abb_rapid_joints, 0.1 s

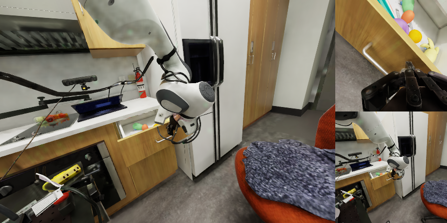R joints -34 38 24 -113 53 131 0, 600 39 82, 16 77 -62, 78 28 56, 0. Camera 252 -374 355, 62 72 -31, 71 -69 -16
MoveAbsJ [-34.4,38.4,23.9,-112.6,53.0,131.2,-0.5], vmax, fine, tool0;
g_MoveTo 0.0;

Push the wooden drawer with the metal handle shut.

MoveAbsJ [-34.5,38.4,23.7,-112.5,52.7,131.0,-0.3], vmax, fine, tool0;
g_MoveTo 0.3;
